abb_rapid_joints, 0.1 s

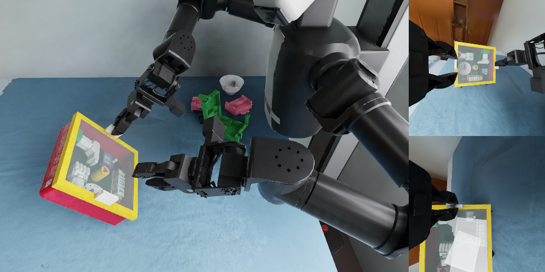R joints -108 -9 113 -87 35 -4 58, 601 85 170, 69 12 -71, -17 99 0, 10. L joints 56 66 55 -141 2 20 -31, 462 321 225, 80 -32 -51, -56 -10 -82, 40. Camera 315 703 724, -1 -73 -68, -100 1 0
T_ROB_R: MoveAbsJ [-108.3,-9.4,113.3,-87.4,35.2,-3.5,57.7], vmax, fine, tool0;
T_ROB_R: g_MoveTo 10.1;
T_ROB_L: MoveAbsJ [55.6,66.3,54.9,-141.4,1.6,20.4,-31.2], vmax, fine, tool0;
T_ROB_L: g_MoveTo 40.2;

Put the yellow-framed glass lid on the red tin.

T_ROB_R: MoveAbsJ [-108.2,-9.3,113.4,-87.2,35.3,-3.6,57.6], vmax, fine, tool0;
T_ROB_R: g_MoveTo 23.2;
T_ROB_L: g_MoveTo 39.7;
